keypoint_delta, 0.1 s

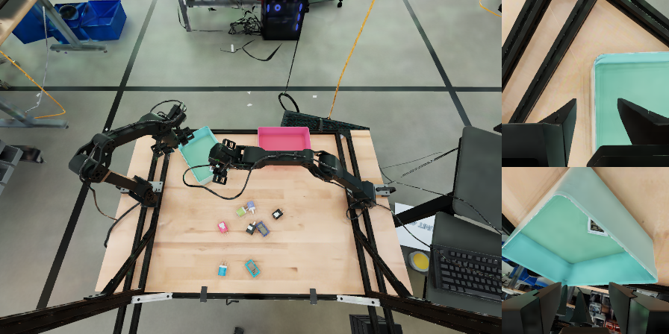R -153 807 394, -61 71 35, -23 27 -93, 44. L -342 843 482, -6 98 17, 84 -4 54, 40. Camera 929, -1 91 42, 100 1 0

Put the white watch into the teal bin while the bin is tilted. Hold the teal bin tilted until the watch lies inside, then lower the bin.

R500500500501499504499501496 L500485499504500504497501499
